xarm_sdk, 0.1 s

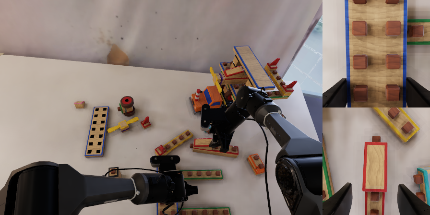R 386 -162 91, -1 26 -97, 100 -2 -2, 49. L 202 -27 45, 23 5 -97, 15 -99 -2, 63. Camera 2 -36 733, 60 8 -79, 13 -99 0
right.set_servo_cartesian([385.6, -161.7, 91.4, -178.8, -14.9, 88.6])
right.set_gripper_position(414)
left.set_servo_cartesian([202.5, -26.8, 45.3, -178.9, -13.7, 8.1])
left.set_gripper_position(538)

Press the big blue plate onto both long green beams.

right.set_servo_cartesian([385.6, -161.8, 91.5, -178.8, -14.9, 88.6])
right.set_gripper_position(422)
left.set_servo_cartesian([204.3, -32.6, 52.2, -180.1, -14.1, 9.4])
left.set_gripper_position(191)
